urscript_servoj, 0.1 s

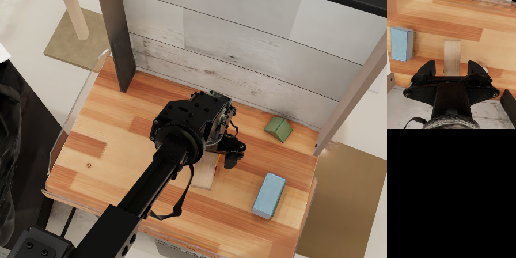R joints -4 6 27 0 56 -15, 287 -34 96, 1 -2 -100, -15 99 -2, 56. Camera 69 -92 782, 34 12 -93, 34 -94 0
servoj([-0.0752, 0.1116, 0.4675, 0.0070, 0.9707, -0.2619])
rq_move(0)

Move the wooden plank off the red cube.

servoj([-0.0747, 0.1431, 0.4697, 0.0079, 0.9523, -0.2613])
